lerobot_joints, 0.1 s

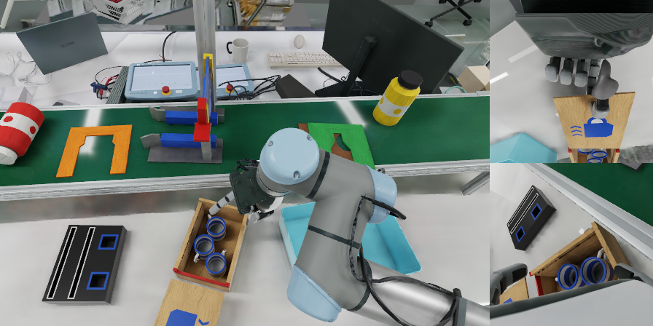R joints 37 -49 108 -103 -264 -194, 505 9 173, 1 78 -63, 62 -50 -61, 99, tips -28 60 215, -29 180 214, -33 93 138, -54 91 136, -77 93 132. L joints 35 -89 -124 -103 329 52, 158 128 81, 96 -27 8, 8 -4 -100, 3, tips 4 119 189, 7 138 192, 21 107 130, 41 110 127, 63 116 119. Camera 182 11 825, 56 -6 -83, -4 -100 5
{"right_j1.pos": 37.1, "right_j2.pos": -49.1, "right_j3.pos": 108.4, "right_j4.pos": -102.7, "right_j5.pos": -263.6, "right_j6.pos": -193.9, "right_grip.pos": 93, "right_thumb_x.pos": -28.2, "right_thumb_y.pos": 59.5, "right_thumb_z.pos": 215.1, "right_index_x.pos": -29.4, "right_index_y.pos": 180.1, "right_index_z.pos": 214.5, "right_middle_x.pos": -33.3, "right_middle_y.pos": 93.0, "right_middle_z.pos": 137.8, "right_ring_x.pos": -54.1, "right_ring_y.pos": 90.8, "right_ring_z.pos": 136.2, "right_little_x.pos": -76.9, "right_little_y.pos": 93.2, "right_little_z.pos": 131.8, "left_j1.pos": 35.2, "left_j2.pos": -88.9, "left_j3.pos": -124.3, "left_j4.pos": -103.3, "left_j5.pos": 329.5, "left_j6.pos": 52.0, "left_grip.pos": 3, "left_thumb_x.pos": 3.8, "left_thumb_y.pos": 118.6, "left_thumb_z.pos": 189.1, "left_index_x.pos": 7.2, "left_index_y.pos": 137.6, "left_index_z.pos": 191.6, "left_middle_x.pos": 20.7, "left_middle_y.pos": 106.6, "left_middle_z.pos": 130.3, "left_ring_x.pos": 41.3, "left_ring_y.pos": 109.5, "left_ring_z.pos": 126.6, "left_little_x.pos": 62.7, "left_little_y.pos": 115.6, "left_little_z.pos": 119.0}

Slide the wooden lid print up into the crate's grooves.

{"right_j1.pos": 37.0, "right_j2.pos": -49.4, "right_j3.pos": 107.6, "right_j4.pos": -101.7, "right_j5.pos": -263.6, "right_j6.pos": -193.7, "right_grip.pos": 100, "right_thumb_x.pos": -28.2, "right_thumb_y.pos": 59.6, "right_thumb_z.pos": 215.1, "right_index_x.pos": -29.3, "right_index_y.pos": 179.5, "right_index_z.pos": 214.5, "right_middle_x.pos": -33.3, "right_middle_y.pos": 93.0, "right_middle_z.pos": 137.9, "right_ring_x.pos": -54.1, "right_ring_y.pos": 90.8, "right_ring_z.pos": 136.3, "right_little_x.pos": -76.9, "right_little_y.pos": 93.2, "right_little_z.pos": 131.8, "left_j1.pos": 34.5, "left_j2.pos": -89.1, "left_j3.pos": -123.7, "left_j4.pos": -104.4, "left_j5.pos": 329.0, "left_j6.pos": 52.9, "left_grip.pos": 0, "left_thumb_x.pos": 3.9, "left_thumb_y.pos": 118.6, "left_thumb_z.pos": 189.1, "left_index_x.pos": 7.2, "left_index_y.pos": 137.3, "left_index_z.pos": 191.3, "left_middle_x.pos": 20.7, "left_middle_y.pos": 106.6, "left_middle_z.pos": 130.2, "left_ring_x.pos": 41.2, "left_ring_y.pos": 109.5, "left_ring_z.pos": 126.6, "left_little_x.pos": 62.6, "left_little_y.pos": 115.6, "left_little_z.pos": 118.9}
